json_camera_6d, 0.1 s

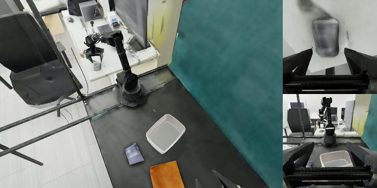R 228 294 561, -45 -80 39, 89 -39 24, 63. L -357 -266 1287, 0 58 82, 99 -9 7, 62. Camera 951, 0 -58 -82
{"right": {"position": [0.228, 0.294, 0.561], "rotation": [0.037, -0.456, -0.889, 0.892, -0.386, 0.235], "gripper": 0.063}, "left": {"position": [-0.357, -0.266, 1.287], "rotation": [-0.115, -0.812, 0.572, 0.993, -0.095, 0.066], "gripper": 0.062}}

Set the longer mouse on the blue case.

{"right": {"position": [0.228, 0.294, 0.561], "rotation": [0.038, -0.456, -0.889, 0.892, -0.385, 0.236], "gripper": 0.063}, "left": {"position": [-0.361, -0.257, 1.297], "rotation": [-0.159, -0.818, 0.553, 0.987, -0.121, 0.105], "gripper": 0.063}}
